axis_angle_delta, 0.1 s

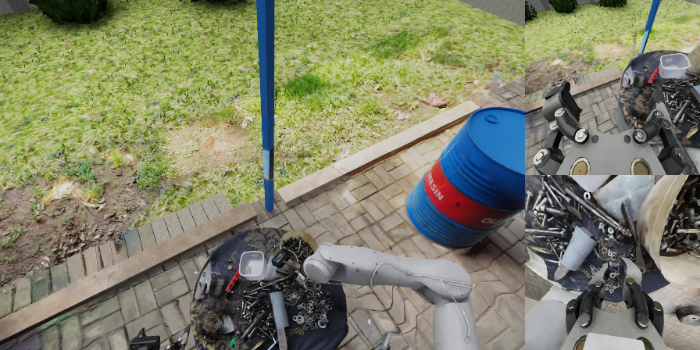R 444 -102 90, 13 21 -97, 48 -87 -13, 16. L 456 338 194, 92 -27 -28, -29 -96 0, 121. Camera 222 125 1115, 56 -23 -79, -38 -93 0

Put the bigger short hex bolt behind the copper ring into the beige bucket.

right position: 3.1 -3.4 4.9; rotation: -0.44 -0.90 -0.01 3.7; gripper: 1.1
